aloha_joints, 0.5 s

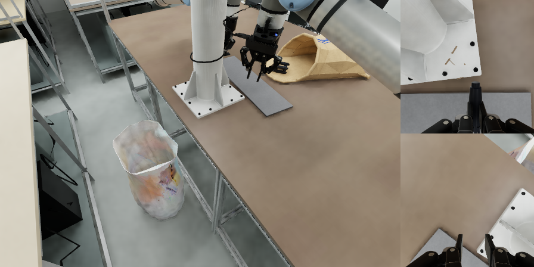R joints -22 -92 155 -106 75 -107, 10 -247 225, -7 7 -100, -55 83 10, 33. L joints -9 -116 -122 -78 -101 104, 148 111 119, -14 -3 -99, 14 99 -5, 12. Camera -474 -682 634, 34 57 -75, 85 -52 -2
[-0.151, -2.029, -2.130, -1.363, -1.755, 1.809, 0.13, -0.380, -1.612, 2.701, -1.853, 1.306, -1.871, 0.38]

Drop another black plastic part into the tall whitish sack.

[0.064, -1.673, -2.580, -1.313, -1.700, 2.156, 0.00, -0.380, -1.612, 2.701, -1.853, 1.306, -1.871, 0.38]
